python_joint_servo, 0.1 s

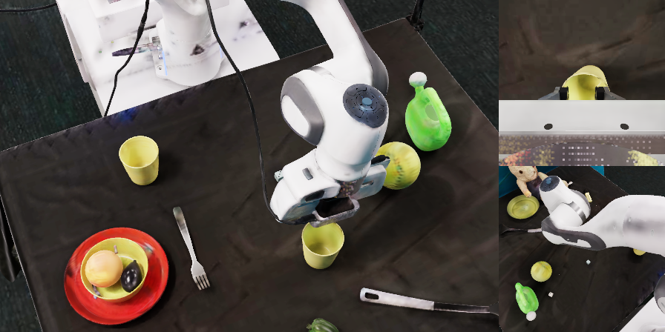R joints 0 16 4 -106 -12 124 55, 625 13 132, 0 -16 -99, 0 99 -16, 31. Camera 1083 -324 1126, -50 22 -84, 40 91 0
arm.servo_j([0.000, 0.284, 0.061, -1.856, -0.215, 2.159, 0.968])
arm.gripper.move(0.031)

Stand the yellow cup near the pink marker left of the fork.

arm.servo_j([0.017, 0.364, 0.073, -1.764, -0.195, 2.136, 0.983])
arm.gripper.move(0.032)
